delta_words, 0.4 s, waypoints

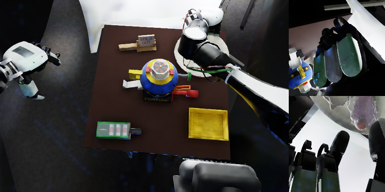R 175 682 454, -40 88 25, -46 4 -89, 33, tips 46 100 68, 47 43 73, 21 76 6, 35 74 -10, 48 73 -25. L -304 676 314, 50 85 -15, 33 -3 94, 97, tips 27 -131 74, 27 -7 78, 20 -73 13, 36 -71 1, 49 -73 -16. Camera 767, 0 94 35, 100 0 0

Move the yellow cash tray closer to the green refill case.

R right 33 up 10 near 153 tipaway 12 ccw 17 tipleft 15 close 1t500499500i500501500 L right 0
